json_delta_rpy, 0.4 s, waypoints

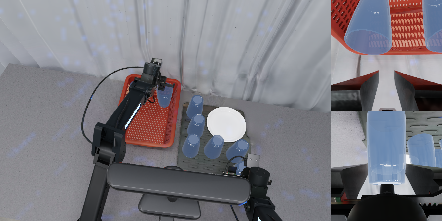R 299 -273 124, 71 -5 -71, 8 100 1, 62. L 650 98 178, 72 -15 -68, 16 99 -5, 23. Camera 2 22 1048, 49 3 -87, 10 -100 2

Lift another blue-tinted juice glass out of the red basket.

{"right": {"position": {"x": 1.1, "y": -0.5, "z": 2.1}, "rotation": {"roll": 0.0, "pitch": -0.8, "yaw": -0.1}, "grip": 0.25}, "left": {"position": {"x": -1.8, "y": 1.6, "z": -6.9}, "rotation": {"roll": 0.1, "pitch": 1.0, "yaw": 0.2}}}
